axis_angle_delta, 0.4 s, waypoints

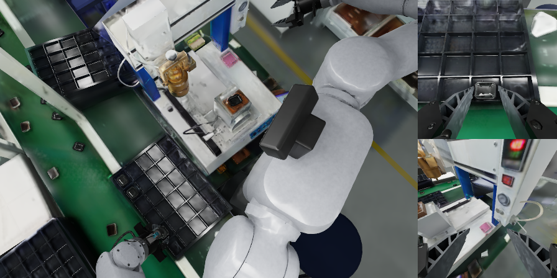R 248 -502 233, 71 38 -59, 47 -88 0, 69. L 204 310 -11, -12 -39 -91, -95 30 0, 45. Camera 97 167 1010, 14 -23 -96, -85 -52 0

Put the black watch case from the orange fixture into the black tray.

right position: -1.1 7.2 -0.3; rotation: -0.41 0.42 0.81 8.6; gripper: 4.6
left position: 1.2 3.3 7.0; rotation: 0.92 0.19 0.34 0.2; gripper: 8.3
